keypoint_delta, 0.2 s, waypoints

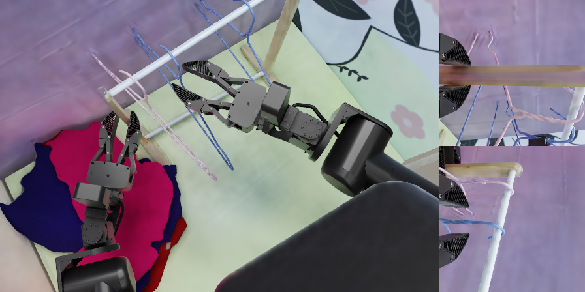R -67 568 287, -89 3 45, 44 -15 89, 35. L -201 672 250, 14 0 99, 99 9 -14, 25. Camera 968, 0 96 27, 100 0 0

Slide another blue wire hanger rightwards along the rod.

R493501504498500495502499503 L500500500475498503525502497
